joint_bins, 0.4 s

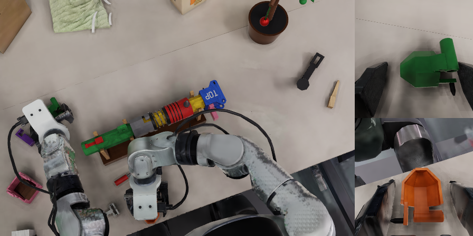R joints -75 7 91 49 25 -23 76, 146 103 17, -60 16 -79, 27 96 0, 57. L joints -48 35 -25 58 -54 23 5, 450 261 14, 78 10 -62, 19 -98 8, 71. Camera 66 65 940, 28 -10 -96, -33 -94 0

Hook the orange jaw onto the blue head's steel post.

128 128 128 128 128 128 128 186 129 128 128 128 127 127 128 231
